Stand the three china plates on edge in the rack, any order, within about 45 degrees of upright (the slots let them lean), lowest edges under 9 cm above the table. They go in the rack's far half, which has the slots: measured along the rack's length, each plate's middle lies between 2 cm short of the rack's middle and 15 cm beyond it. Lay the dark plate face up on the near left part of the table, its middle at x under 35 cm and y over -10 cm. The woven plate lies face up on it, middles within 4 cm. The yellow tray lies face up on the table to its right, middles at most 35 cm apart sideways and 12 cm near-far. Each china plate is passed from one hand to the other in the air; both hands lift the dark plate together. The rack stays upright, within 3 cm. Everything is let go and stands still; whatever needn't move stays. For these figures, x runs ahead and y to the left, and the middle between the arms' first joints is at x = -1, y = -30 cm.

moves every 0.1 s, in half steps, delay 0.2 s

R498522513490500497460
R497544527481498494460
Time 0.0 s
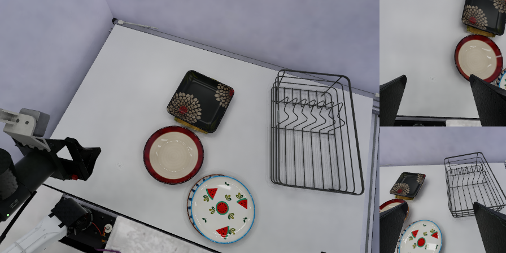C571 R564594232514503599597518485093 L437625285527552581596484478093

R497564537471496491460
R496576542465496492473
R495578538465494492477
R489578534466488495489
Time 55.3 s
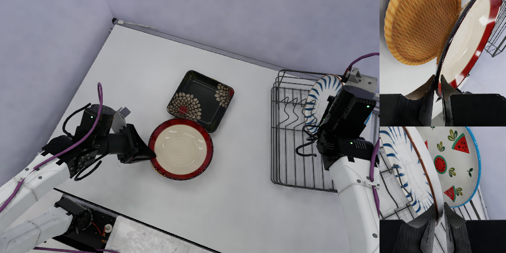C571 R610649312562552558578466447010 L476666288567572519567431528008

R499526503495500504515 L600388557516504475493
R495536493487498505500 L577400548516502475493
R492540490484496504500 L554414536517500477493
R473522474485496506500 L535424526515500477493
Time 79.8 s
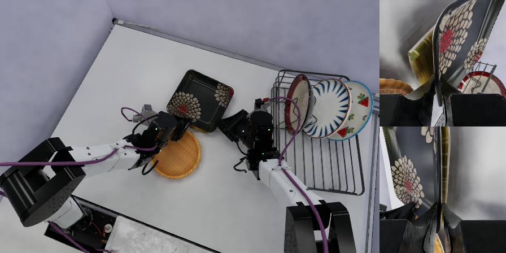C571 R525682322459552575556579476007 L499684323537558572528419551008

R497470497 L497464499
R497456497 L497452497
R496458495 L497454497
R499460496 L499456498
R503462497 L503458501
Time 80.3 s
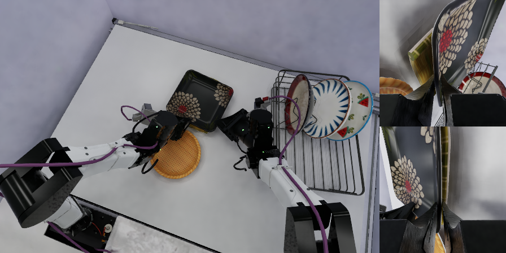C571 R524682322459554574556579474007 L498684323536561571529421553008

R504462501508500497495 L503458503504500494493
R504462499508500497495 L505458502504500494493
R504462501508498497495 L505460502504500494493
R504464501508498497495 L505462502506498493493
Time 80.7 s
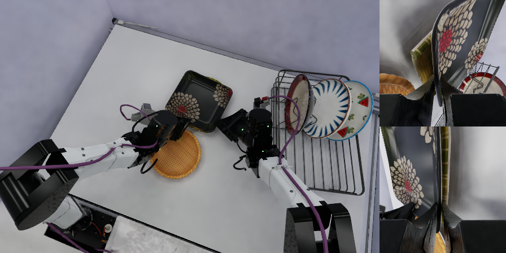C571 R524682321459555573556578472007 L498683322535562570530422554008

R504466505509498497495 L505466509508498493493
R503472508509498497495 L506470511508496493493
R501480508509498497495 L505478513507496495493
R500488506508498497495 L506484511507496495493
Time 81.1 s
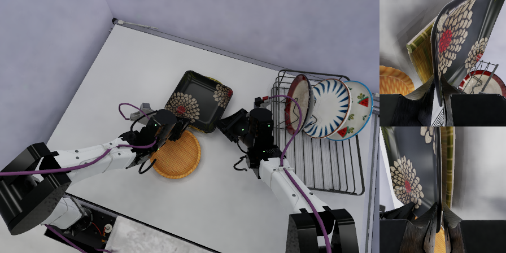C571 R524679320459555573556578472007 L498680321536562570530422554008

R500492506506498498495 L504488511505496496493
R499494504506498498495 L502488512505496496493
R500494506506498498495 L502490512505496496493
R499494504 L502490510505496496493
R499496504 L503490508505498496493
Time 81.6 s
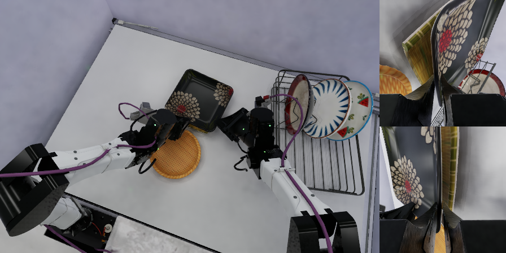C571 R524678320460555573557578473007 L498680321536562570530421554008

L503492508
L502494506
L501496504
R499504498 L503498501
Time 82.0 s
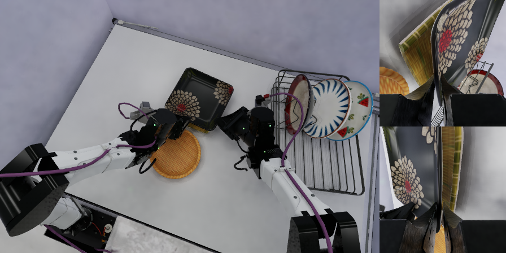C571 R524677321460553575558578476007 L498679322536560571529420553008

R499504498
R499504496
R499506496
R486486492 L487482494
R474468488496504501494 L474464488498502501493
R457468482494504502494 L454462479
R435474475495504504494 L434468471
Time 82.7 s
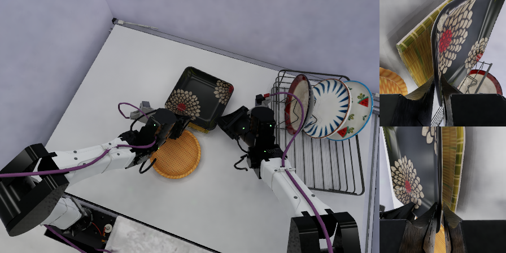C571 R524676322460553575558578476007 L498678322536560572529420552008

R417498466491502503494 L415494461494502502493
R408524457484504504494 L407520451489504504493
R408538453482504504494 L405532445484506504493
R429538458482506504494 L429532451484508504493
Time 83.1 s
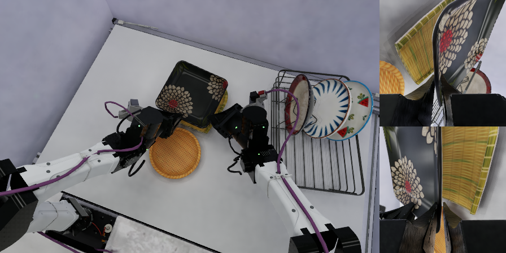C571 R514668320460549577559578480007 L488670320535556575526417550008

R432538455482506504494 L430532449485510506493
R432540453482506504494 L431532446487510505493
R419540447482506502494 L419534440484512504493
R433540452482506504494 L433534446484512504493
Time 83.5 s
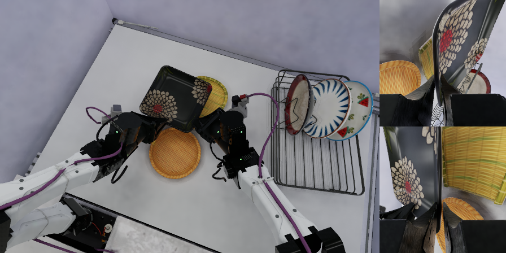C571 R503668317459550576559578480007 L477671317535558574526418551008

R436540453482506502494 L435534445484512504493
R436542453484506502494 L437536444484512504493
R422544450481506501494 L424538438484512502493
R435544456483506500494 L436538442484512504493
